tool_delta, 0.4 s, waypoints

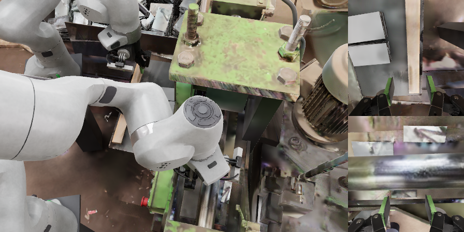R 50 790 261, 1 100 0, -20 0 -98, 63. L -149 846 670, -1 100 -2, -99 -1 16, 59. Camera 974, 0 87 49, 100 0 0

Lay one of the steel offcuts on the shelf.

R504495515500499500499 L445485445501498502501
